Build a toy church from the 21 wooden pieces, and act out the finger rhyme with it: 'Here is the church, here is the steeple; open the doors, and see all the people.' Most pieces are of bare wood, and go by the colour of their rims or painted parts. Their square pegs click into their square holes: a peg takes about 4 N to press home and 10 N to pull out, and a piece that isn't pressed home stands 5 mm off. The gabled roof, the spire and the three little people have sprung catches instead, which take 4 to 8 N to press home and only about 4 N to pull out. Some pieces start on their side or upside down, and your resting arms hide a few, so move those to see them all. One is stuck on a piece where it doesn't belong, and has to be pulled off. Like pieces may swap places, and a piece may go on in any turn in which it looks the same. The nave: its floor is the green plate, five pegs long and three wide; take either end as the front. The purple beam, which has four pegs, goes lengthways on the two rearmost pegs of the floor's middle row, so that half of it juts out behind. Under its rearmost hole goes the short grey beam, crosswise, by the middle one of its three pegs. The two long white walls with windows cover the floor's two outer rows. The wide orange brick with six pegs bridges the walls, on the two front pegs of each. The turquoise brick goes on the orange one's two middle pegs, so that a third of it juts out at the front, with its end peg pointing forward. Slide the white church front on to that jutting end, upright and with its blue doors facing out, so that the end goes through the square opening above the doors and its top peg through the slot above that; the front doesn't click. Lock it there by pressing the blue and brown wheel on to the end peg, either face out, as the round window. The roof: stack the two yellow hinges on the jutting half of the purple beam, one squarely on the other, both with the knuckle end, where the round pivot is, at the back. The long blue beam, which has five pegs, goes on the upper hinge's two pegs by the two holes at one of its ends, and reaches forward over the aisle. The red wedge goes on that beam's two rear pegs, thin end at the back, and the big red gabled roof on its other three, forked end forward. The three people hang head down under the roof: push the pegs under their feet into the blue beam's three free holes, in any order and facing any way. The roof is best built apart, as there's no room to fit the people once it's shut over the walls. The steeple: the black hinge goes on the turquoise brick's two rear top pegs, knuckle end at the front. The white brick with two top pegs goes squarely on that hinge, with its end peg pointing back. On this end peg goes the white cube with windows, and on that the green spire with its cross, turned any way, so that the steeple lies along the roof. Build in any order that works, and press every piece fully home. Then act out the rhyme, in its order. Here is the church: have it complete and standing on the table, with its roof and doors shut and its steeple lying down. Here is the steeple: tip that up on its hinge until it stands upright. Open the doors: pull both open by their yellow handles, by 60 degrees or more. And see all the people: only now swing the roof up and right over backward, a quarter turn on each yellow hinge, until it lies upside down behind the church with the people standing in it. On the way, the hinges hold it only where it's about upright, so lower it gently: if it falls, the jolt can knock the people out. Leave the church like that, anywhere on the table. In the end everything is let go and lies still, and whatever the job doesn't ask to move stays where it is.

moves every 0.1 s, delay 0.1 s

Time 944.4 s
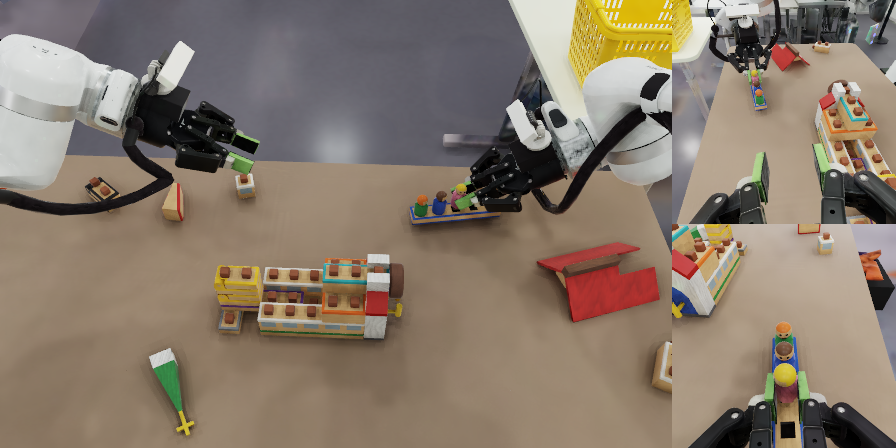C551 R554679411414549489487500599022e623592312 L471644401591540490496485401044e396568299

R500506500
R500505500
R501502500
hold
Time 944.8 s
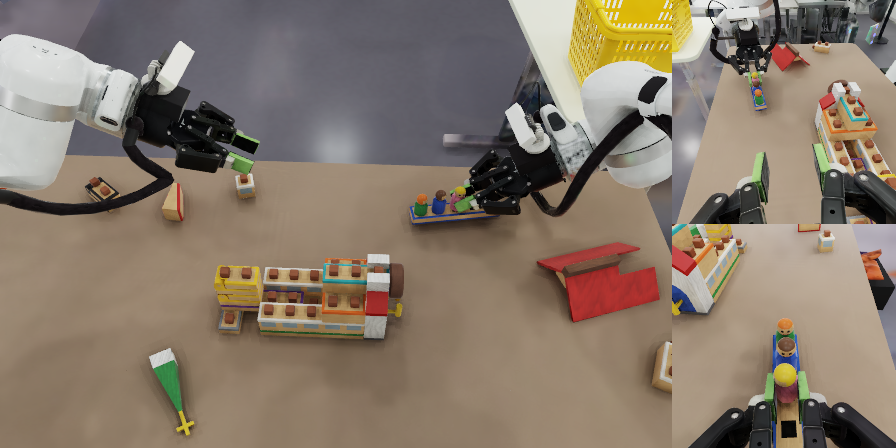C551 R554681411414549489487500599022e624593313 L471644401591540490496485401044e396568299

hold
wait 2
R500504500
R500507500
R500508500
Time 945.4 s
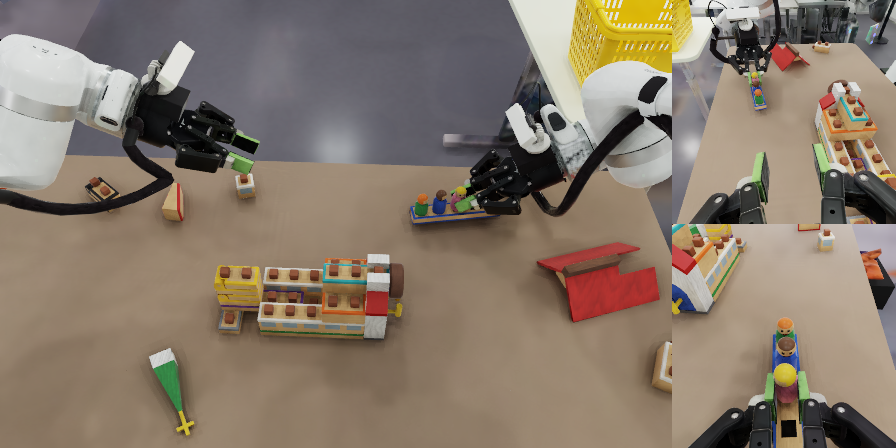C551 R554681411414549489487500599022e624593313 L471644401591540490496485401044e396568299

R500508501
R500508501
R500509501
R500510501
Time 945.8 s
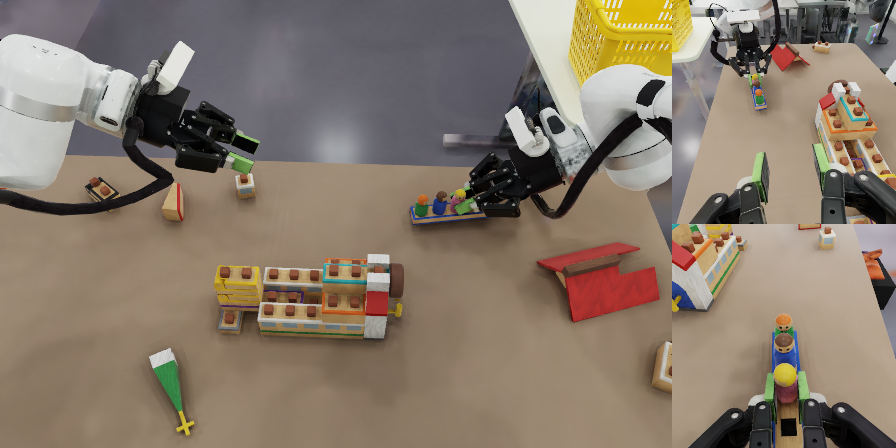C551 R554682411413549489487500599022e624594313 L471644401591540490496485401044e396568299

R499510501
R499511501
R499511501
R499511501
R500511501
R500511501
R500511501
R500511501
R500511501
R500511501
R500511501
R500511501
R500511501
R500511501
R500511501
R500505500
R500500500
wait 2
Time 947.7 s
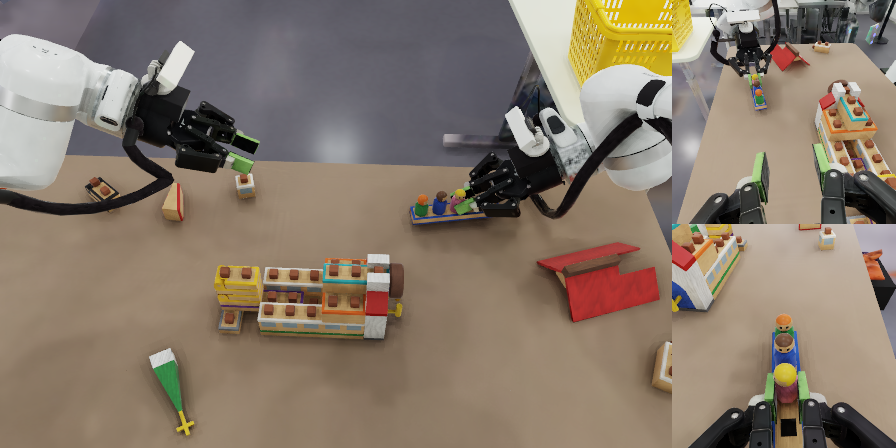C551 R554682411413549489487500599022e624594313 L471644401591540490496485401044e396568299

hold
hold
R500500500500500500514
R500499500500500500507
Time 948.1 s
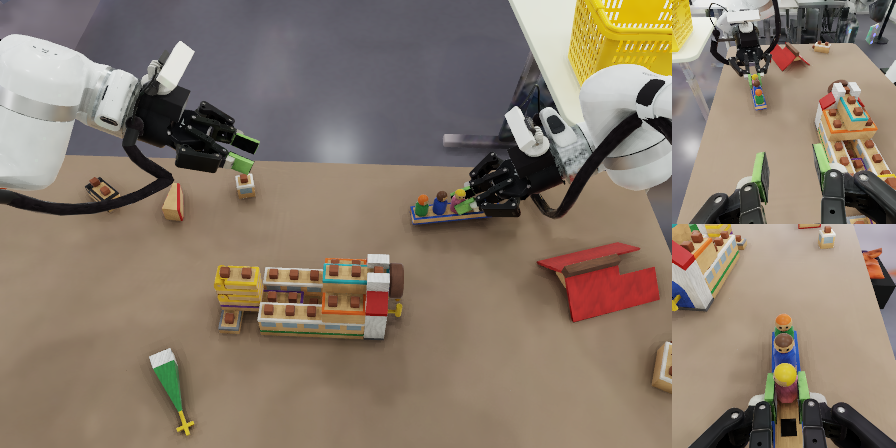C551 R554682411414549489487500599022e624594313 L471644401591540490496485401044e396568299

R500499500500500500507
hold
R503498501
R505497501
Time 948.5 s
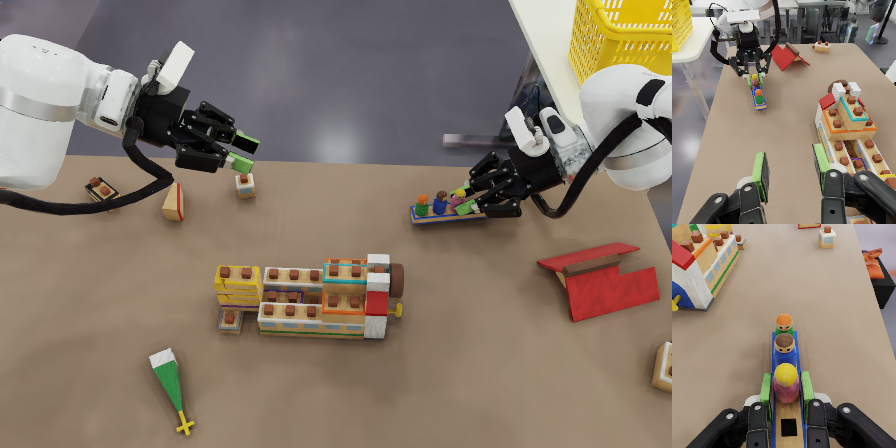C551 R554682411414549489487500599029e624594313 L471644401591540490496485401044e396568299

R512492502
R517489502
R513491502
R511494501500499496500
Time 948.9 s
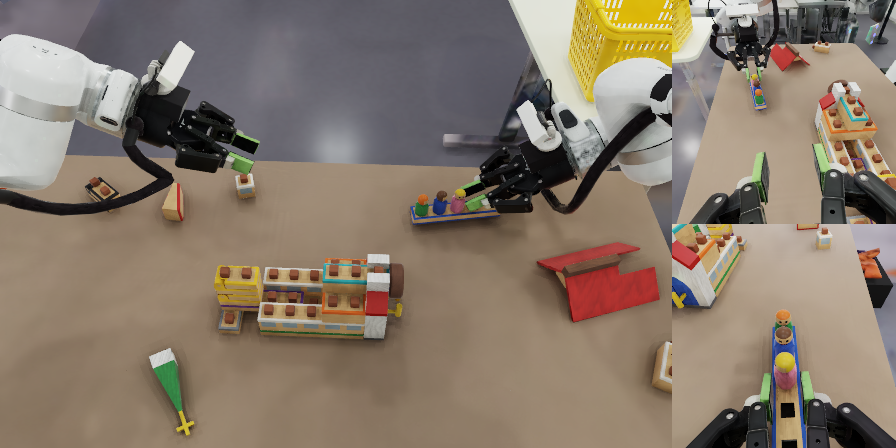C551 R559679412414549489488500599029e625593312 L471644401591540490496485401044e396568299

R508496502501499493500
R510492503501500493500
R509494502501500491500
R508499500501500489500
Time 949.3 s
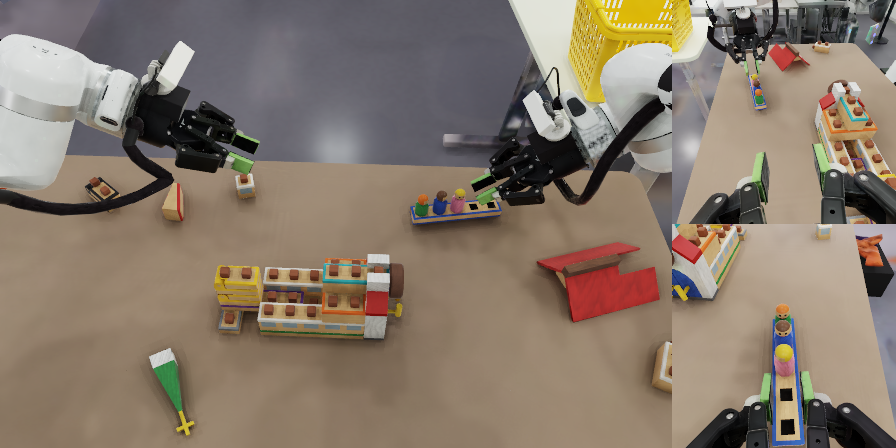C551 R563677413418557489487500599029e623589311 L471644401591540490496485401044e396568299

R505498501502500489500
R501499500502500490500
R502505500501500491500
R497507500500500495500
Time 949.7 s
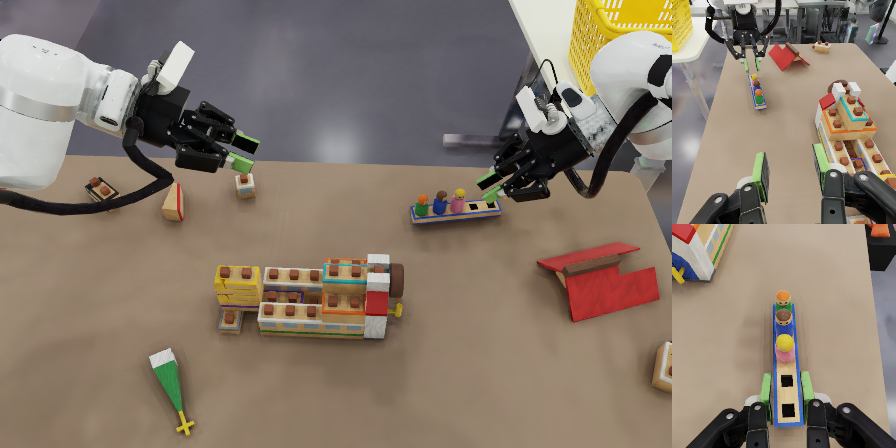C551 R565676413426567491487500599029e620585309 L471644401591540490496485401044e396568299

R495505500
R499503500
hold
hold
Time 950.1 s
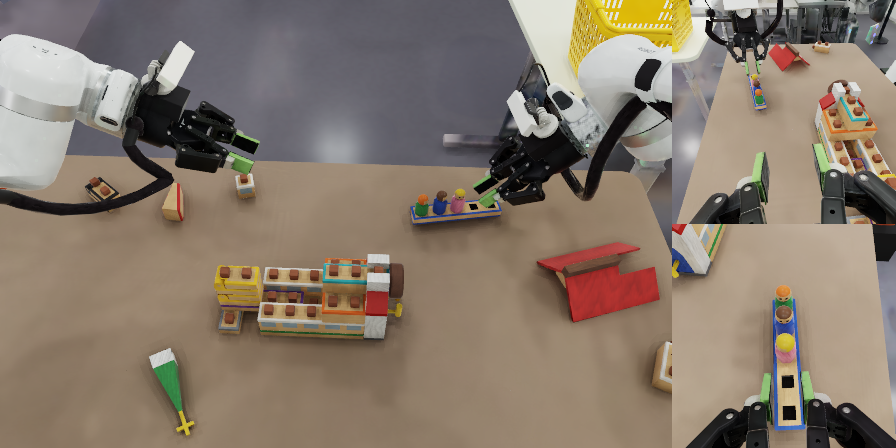C551 R564678412430571490487501599029e618584309 L471644401591540490496485401044e396568299

hold
R495504500501500500522
R491508499501500499522
R486515498500500499520
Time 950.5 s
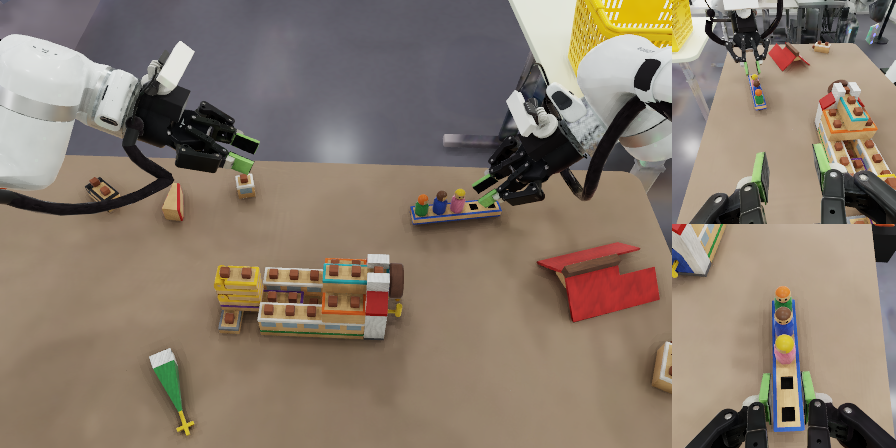C551 R563679412430571491487500599035e618585309 L471644401591540490496485401044e396568299

R485515498500500500511
R491511499
R493509499
R493507499
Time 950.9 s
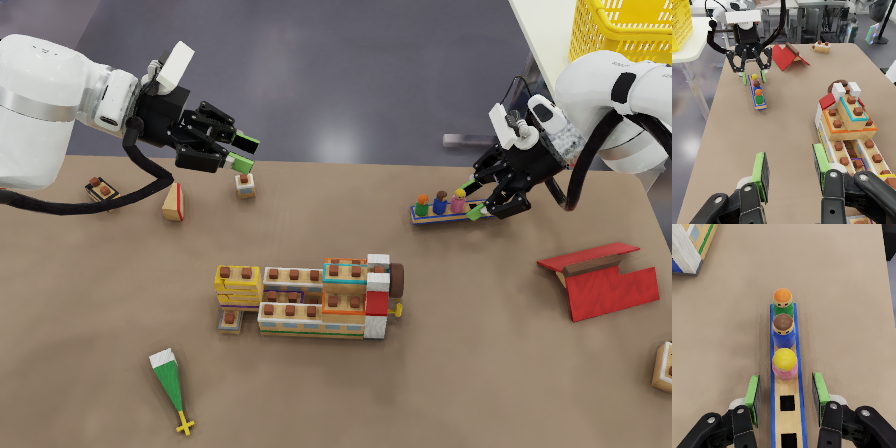C551 R559684412430571491487500599051e617586310 L471644401591540490496485401044e396568299

R491508499
R493507500
R495504500
R496504499
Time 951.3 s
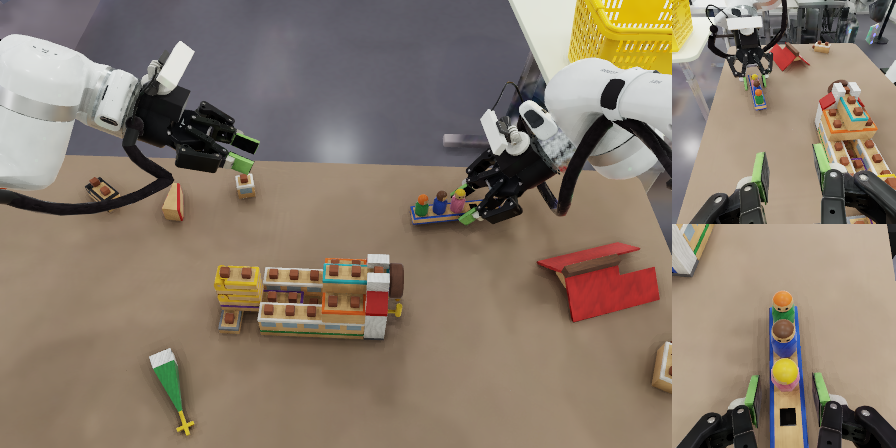C551 R556687411430571491487500599051e616587311 L471644401591540490496485401044e396568299

R494506499
R494507499
R496504500
R498501500
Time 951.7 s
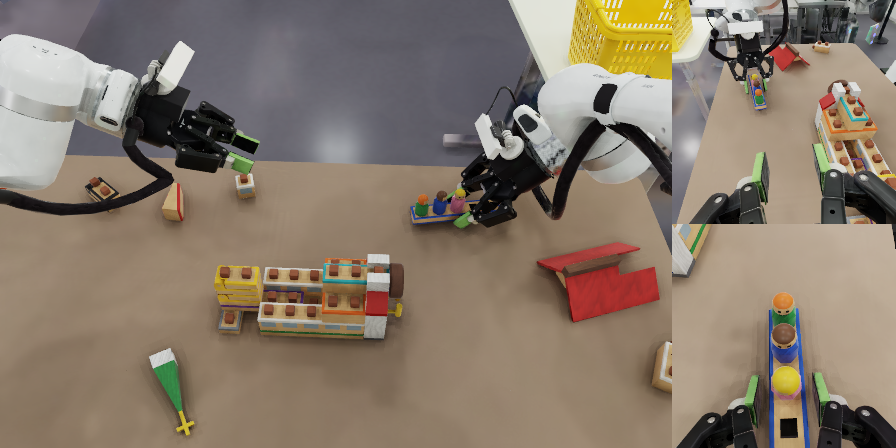C551 R554689411430571491487500599051e615587312 L471644401591540490496485401044e396568299

hold
hold
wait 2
R500500500500500500460 L500500500500500500506
R500500500500500500460 L500500500500500500506
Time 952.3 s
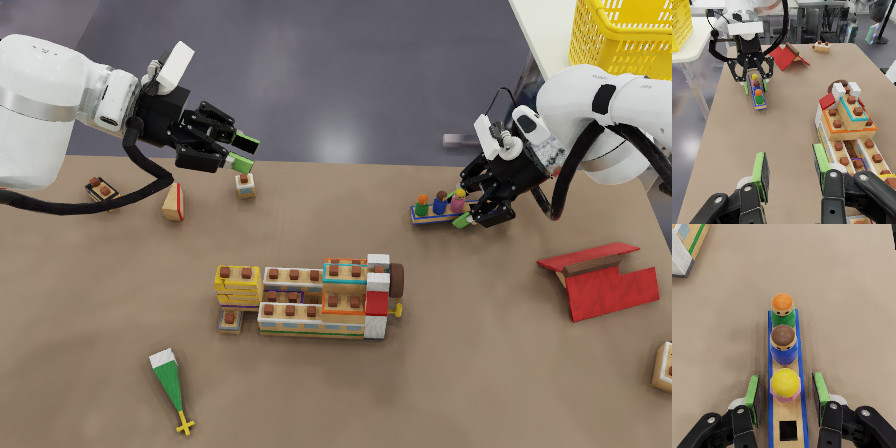C551 R554689411430571491487500599050e615587312 L471644401591540490496485401045e396568299

R500500500500500500460
R500500500500500500461
R500500500500500500467 L500500499498499500500
R500500500500500500468 L499499498496499501500
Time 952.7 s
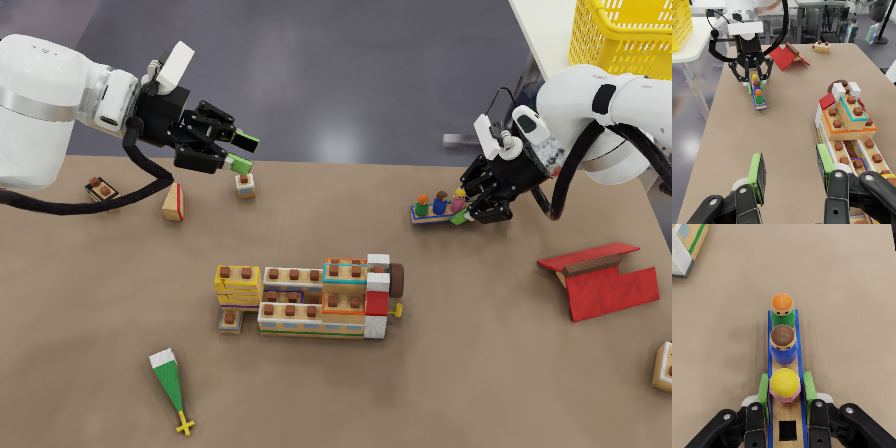C551 R554689411430571491487500599032e615587312 L471644401591540490497484401051e396568299

R500496500500500500468 L499498494491498502500
R500491500 L498498491486498503500
R498477497502498500490 L498498489483498503500
R495467494504497499490 L498498489482497503500
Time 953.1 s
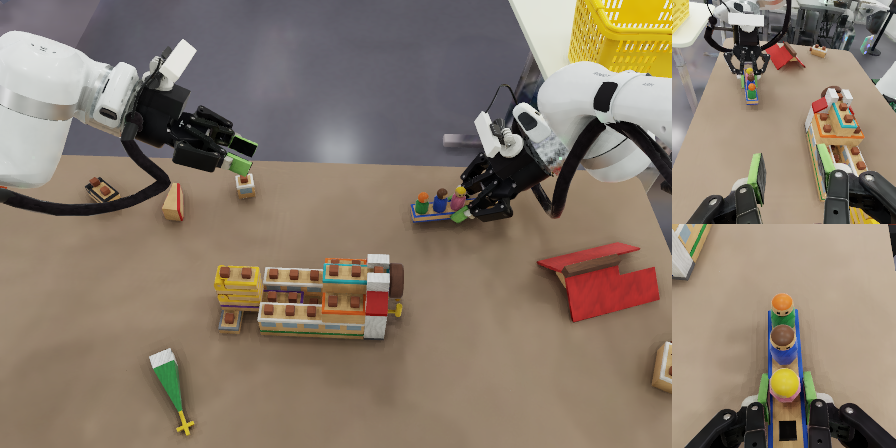C551 R553687411430571491487499599032e615586311 L471644398590541487500469405051e396567299

R491464491507495499490 L498497491484498503500
R488467488509494498490 L499497492486498504500
R489474489508495499490 L499498493488498503500
R489473489509495499490 L499499493488498503500
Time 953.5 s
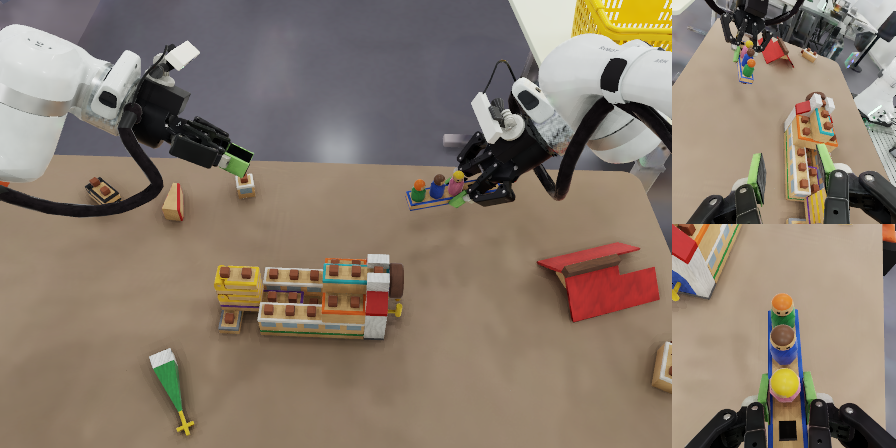C551 R549673408432573493479489597032e612577304 L470643395589542481506449414051e396567299

R488471489510493499490 L498499492487498503500
R488471488510493498490 L498498493488498504500
R487470488510493498490 L499497493488498504500
R488471488511493498490 L499498492488498504500
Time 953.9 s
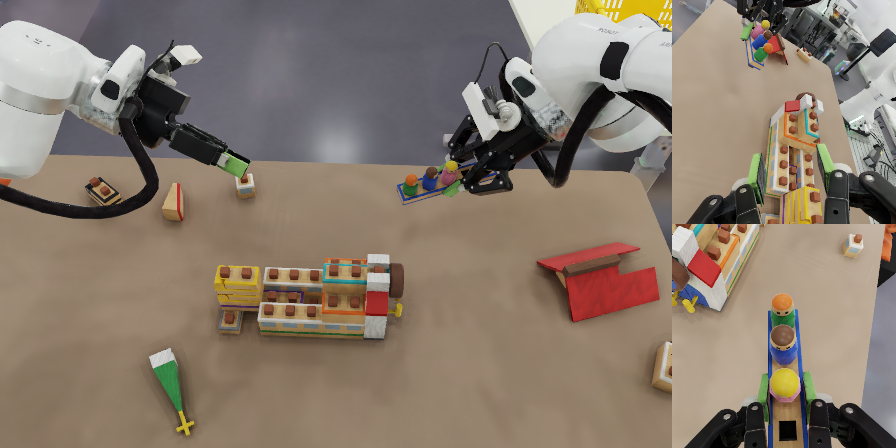C551 R544661404435576497469476592032e609569295 L470642392588542477511435424051e396567298

R488472489510494498490 L498498492488498503500
R487471488510494498490 L498498493488498503500
R486470488510492498490 L498498492487498504500
R489473489509493498490 L498498493489499504500
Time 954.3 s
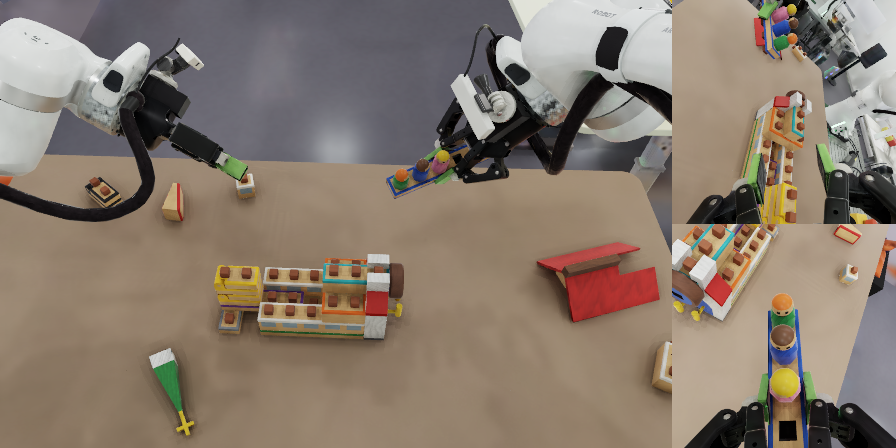C551 R539649399438578503458464584032e603562286 L469641389587542473517424438051e396567298

R486478486511492497490 L499498492487498505500
R483482484513490496490 L498498491483497506500
R480490482514489495490 L498498489482497506500
R480495483514489495490 L498497490483497506500
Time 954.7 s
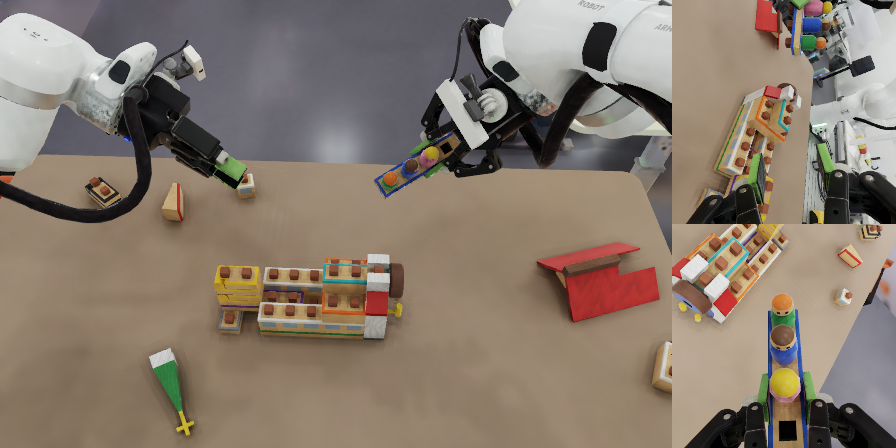C551 R532640393442581508445454570032e598557276 L469640386584542467526414456051e396567298

R482501484514489496490 L498498490483497507500
R481500484514489495490 L499497490483498507500
R480498483514488494490 L498497490483498507500
R480498484513488494490 L498498491483497507500
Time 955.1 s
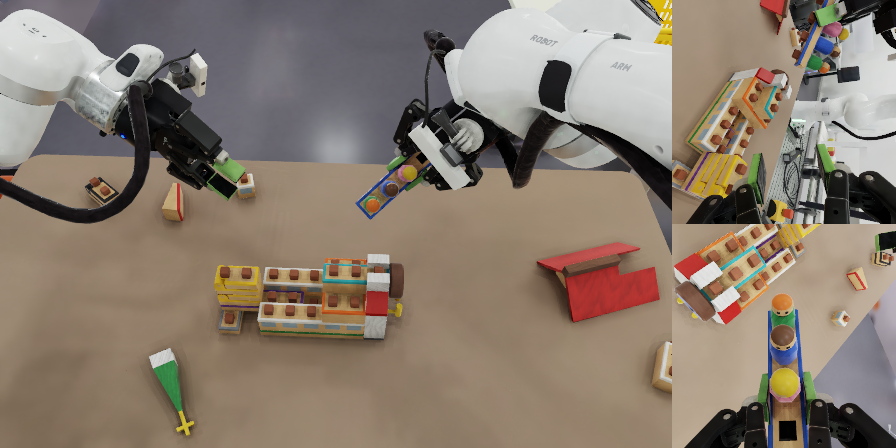C551 R524640386447583515430447548032e591555267 L468639381582542460536409479051e396567298

R482500484513489494490 L498498490483497508500
R481499484513489494490 L498497490484497508500
R480499483513488494490 L498497490484498508500
R480499483512488494490 L498497490484497508500
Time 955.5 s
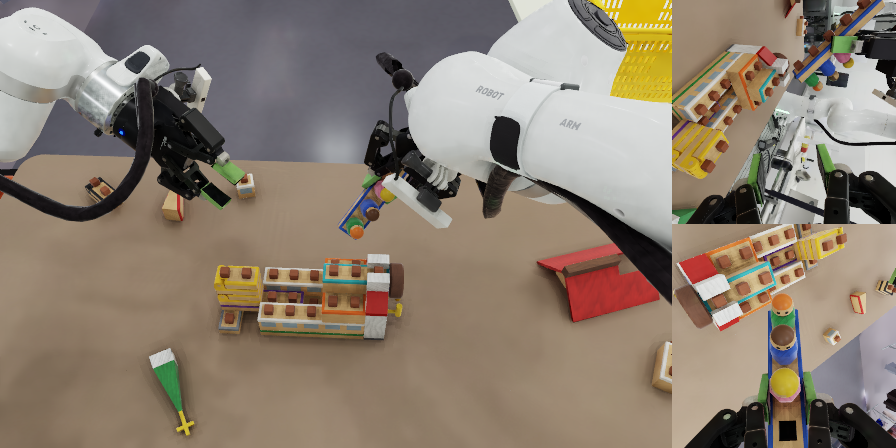C551 R516640380452585521418448525032e586554259 L467638377579540454547412503051e396567299

R481499485512488493490 L498498490484497508500
R481499484513488492490 L498498491484498508500
R480498484513489492490 L498497490484498508500
R482499484512489492490 L498498491484498509500
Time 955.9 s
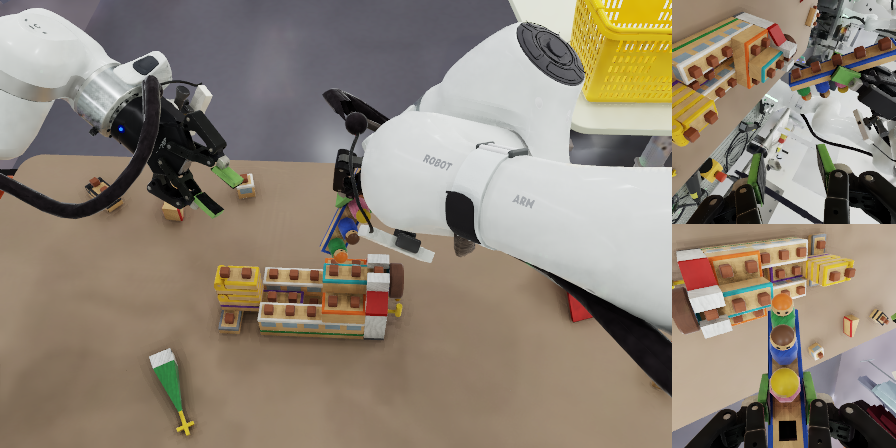C551 R507640373457586528411455500032e585553253 L466637373576538448556421525051e397567299

R483499485511488492490 L498498490484498509500
R482498484511488491490 L498497490484498509500
R482502485511488491490 L498497491485498509500
R482504485511489491490 L498498491485498510500
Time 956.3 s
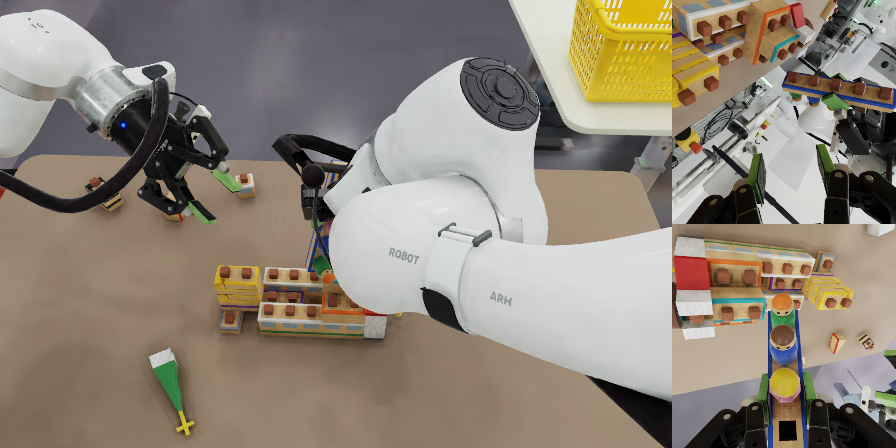C551 R499640366462586535408469477032e586553251 L466636369573536442565437543051e397568300

R480506484511488491490 L498498491485498510500
R481507484511488490490 L498498491485498509500
R481509485511489490490 L498498490486499509500
R481509486510489490490e499500509 L498498490486499509500
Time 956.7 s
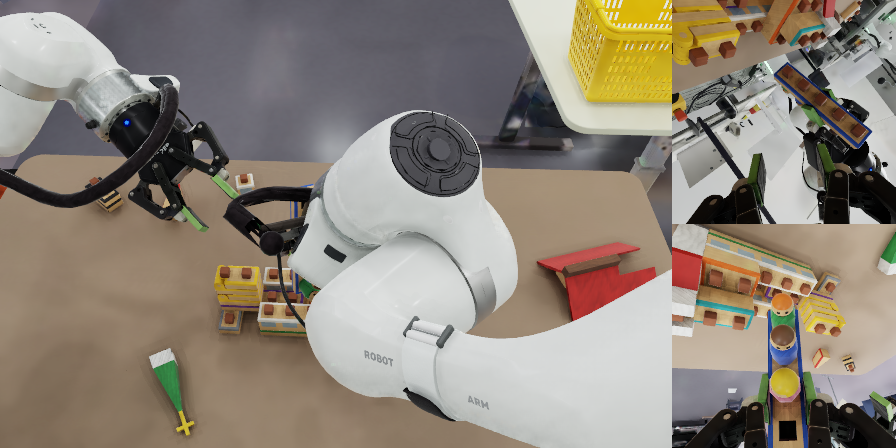C551 R491643359468585541411487456032e584553250 L465635365571533437570458557051e397568300

R481509487509490491490e500501512 L500498491488499508500
R484507490508491492490 L501500493491499506500
R487504494507493494490 L502501494494499505500
R489503494505495495490 L503501494496500503500
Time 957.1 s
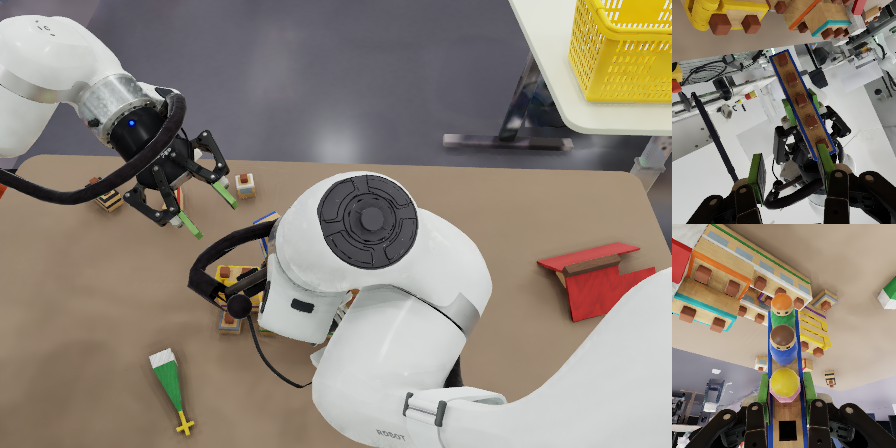C551 R485647354472584547417504444032e584553252 L465634362568531434573473563051e398568300

R491502496504496495490 L502501494497500502500
R493501497503497496490 L502501495
R493500498503497497490 L502501496499500502500
R494501497503497497490 L502500496499500502500
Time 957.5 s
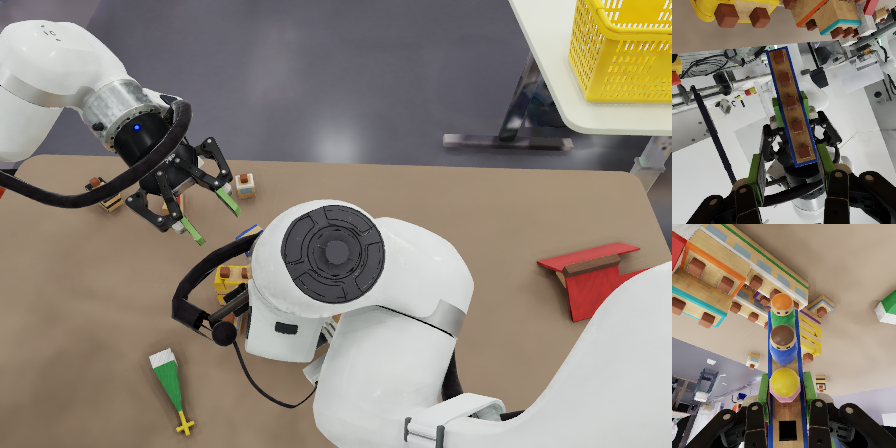C551 R481649351475583550422513438032e583554254 L466635359567530432574478564051e398568300

R496501499 L502501497
R495500499502499498490 L502502497
R495500499502498497490 L503503497
R495500499502498498490 L503502497
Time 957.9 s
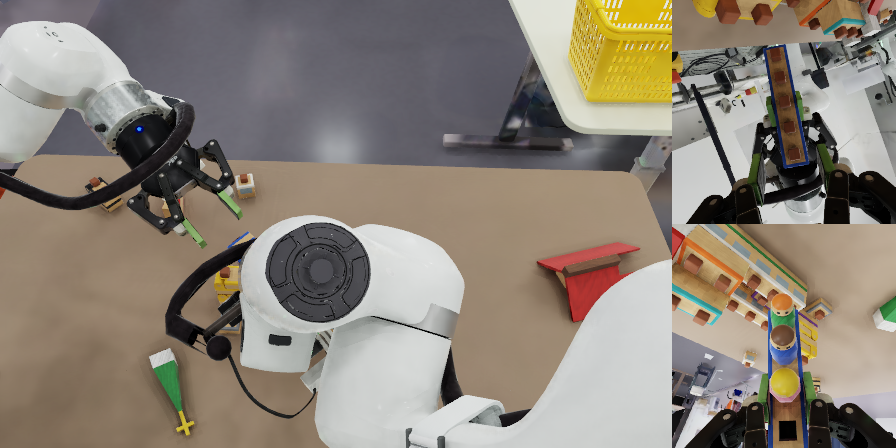C551 R479650349476583551425518436032e582554255 L466635358567530432574480564051e398568299

R497499501 L502501498
R499499502
R499499502
R499498501
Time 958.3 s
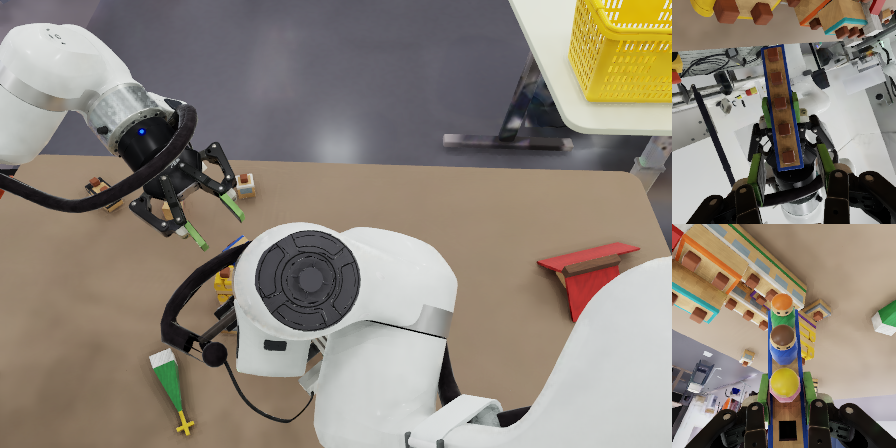C551 R479650349477582552426520435032e582554255 L467636358567530432574480564051e399567299

R499498501
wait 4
L503500495
L505500490499499499500
L510503486
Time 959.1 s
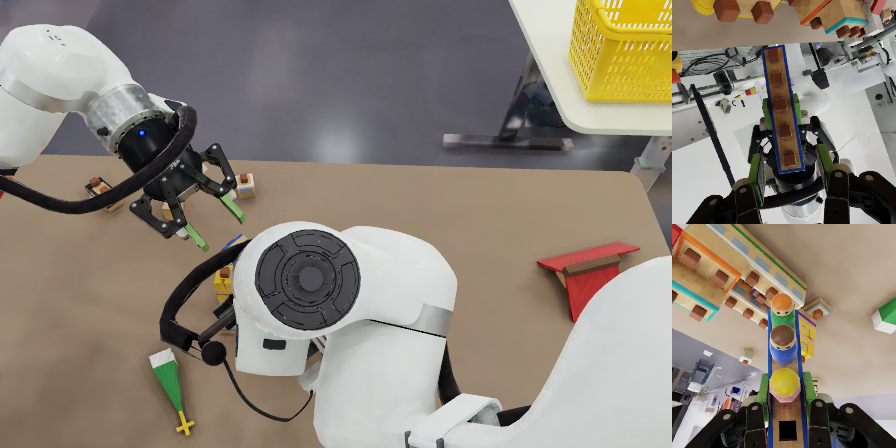C551 R478650349476582552426520435032e582554255 L467636357567530432574480564051e399567298

L512505486
L510505491
L508503493
L505503494
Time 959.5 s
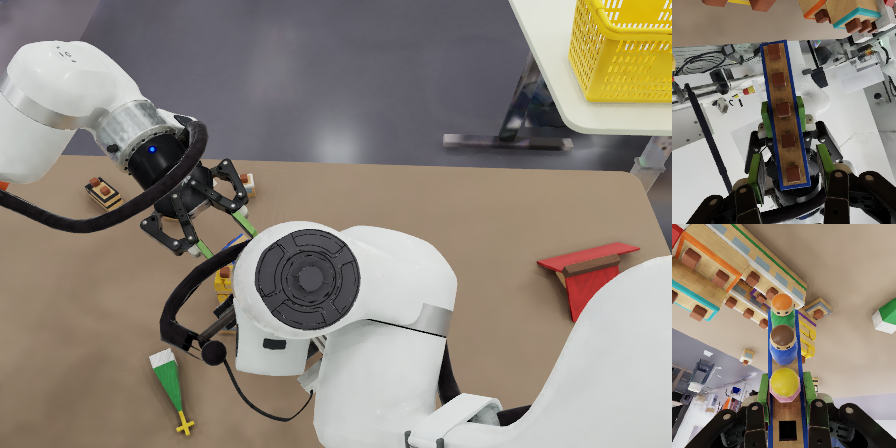C551 R478650349476582552426520435032e582554255 L472637352568529432573480565051e399565295

L507503493
L507503494
L505502496
L504502496
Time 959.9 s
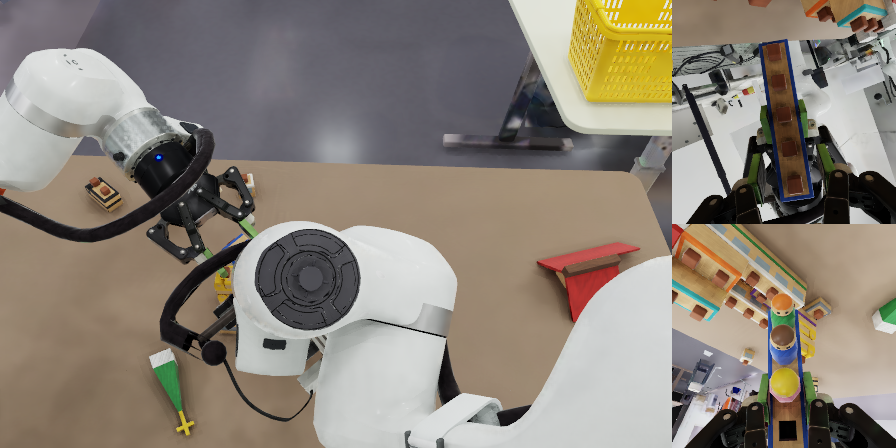C551 R478650349476582552426520435032e582554255 L474638349568529432573480565051e400564294

L505502495
L505502495
L503501497
hold
